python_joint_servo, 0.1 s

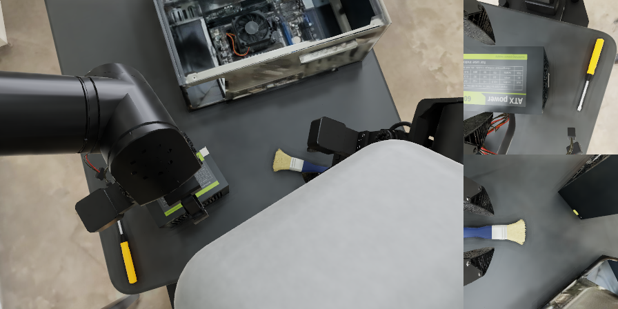R joints 7 -55 27 -147 -30 74 11, 240 -148 65, 21 36 -91, 87 -50 0, 45. L joints 65 156 49 -125 -58 -48 -28, 256 104 141, -1 1 -100, 96 26 0, 92. Camera 154 41 883, 18 -5 -98, -29 -96 0
right.servo_j([0.122, -0.966, 0.470, -2.563, -0.526, 1.286, 0.189])
right.gripper.move(0.045)
left.servo_j([1.141, 2.717, 0.857, -2.187, -1.015, -0.846, -0.482])
left.gripper.move(0.092)

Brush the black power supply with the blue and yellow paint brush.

right.servo_j([0.122, -0.956, 0.396, -2.630, -0.577, 1.365, 0.196])
right.gripper.move(0.046)
left.servo_j([1.050, 2.695, 0.897, -2.220, -0.950, -0.892, -0.464])
